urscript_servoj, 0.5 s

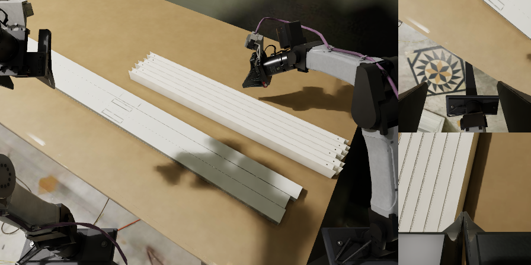R joints 18 135 109 -24 -45 -29, 496 -97 71, 19 82 -54, 93 -33 -17, 0. L joints 11 86 111 -88 4 9, 273 424 306, 45 1 -89, 2 -100 0, 87. Camera -165 60 747, 57 0 -82, 0 -100 0
servoj([0.3224, 2.3623, 1.8957, -0.4167, -0.7939, -0.5099]) # right
rq_move(255) # right
servoj([0.1881, 1.5040, 1.9300, -1.5409, 0.0774, 0.1505]) # left
rq_move(0) # left

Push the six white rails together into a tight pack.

servoj([0.3228, 2.4051, 1.8209, -0.3009, -0.7897, -0.5070]) # right
